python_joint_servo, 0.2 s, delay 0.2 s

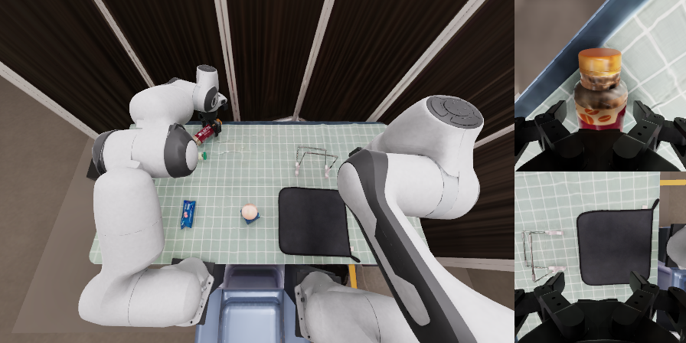R joints 1 -41 -1 -152 -1 113 45, 336 -250 324, 3 -1 -100, -100 -1 -3, 85. L joints 4 52 -3 -79 12 118 -13, 674 306 20, -21 14 -97, -59 -81 1, 85. Camera 121 4 858, 38 4 -92, 10 -99 1
right.servo_j([0.020, -0.723, -0.012, -2.658, -0.019, 1.964, 0.793])
right.gripper.move(0.085)
left.servo_j([0.076, 0.905, -0.055, -1.377, 0.218, 2.060, -0.234])
left.gripper.move(0.085)

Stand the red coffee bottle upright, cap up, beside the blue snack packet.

left.servo_j([0.075, 0.887, -0.047, -1.415, 0.228, 2.079, -0.241])
left.gripper.move(0.045)
